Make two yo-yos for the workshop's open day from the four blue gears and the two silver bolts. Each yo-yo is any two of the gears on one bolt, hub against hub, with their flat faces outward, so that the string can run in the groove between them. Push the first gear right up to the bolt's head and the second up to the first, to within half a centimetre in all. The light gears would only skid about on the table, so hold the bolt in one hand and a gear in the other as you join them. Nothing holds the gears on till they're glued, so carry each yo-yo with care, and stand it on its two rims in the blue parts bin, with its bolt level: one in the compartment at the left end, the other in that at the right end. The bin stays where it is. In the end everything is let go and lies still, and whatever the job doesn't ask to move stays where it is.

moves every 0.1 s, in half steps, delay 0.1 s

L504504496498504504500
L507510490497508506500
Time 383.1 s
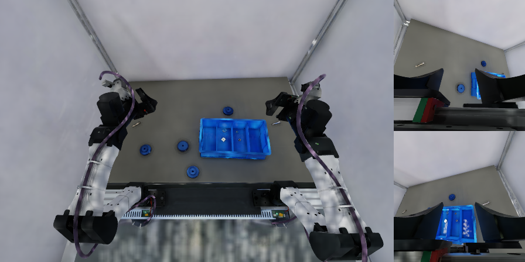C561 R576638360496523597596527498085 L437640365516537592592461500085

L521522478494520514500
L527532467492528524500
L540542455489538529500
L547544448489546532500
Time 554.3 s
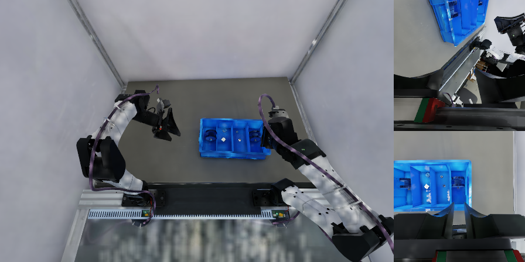C561 R569672337506569572600498494025 L469668339580559493558420487084

done
